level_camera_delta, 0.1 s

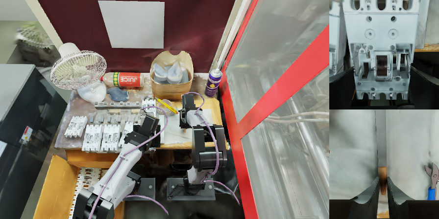R 135 905 395, 2 94 33, 100 -1 -1, 11. L -61 830 283, 2 87 49, 100 -2 -1, 73. Camera 921, 2 87 49, 100 -2 0

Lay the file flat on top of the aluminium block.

R497502502500499501491 L500500500500500500458
